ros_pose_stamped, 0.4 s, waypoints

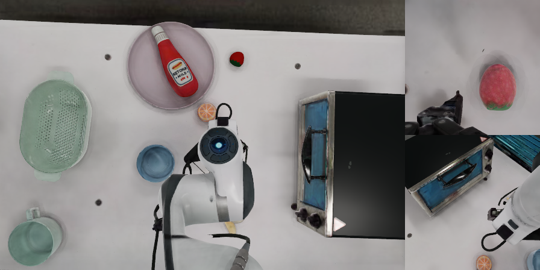R 441 -72 72, -12 -13 -98, 73 -68 0, 83. Camera 499 29 1055, 4 -3 -100, 2 -100 3
pose: {position: {x: 0.4414, y: -0.0716, z: 0.0719}, orientation: {x: 0.914, y: 0.397, z: -0.082, w: 0.035}}
gripper: {position: 0.0831}

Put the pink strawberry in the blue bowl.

pose: {position: {x: 0.4358, y: -0.0792, z: 0.0168}, orientation: {x: 0.918, y: 0.387, z: -0.084, w: 0.031}}
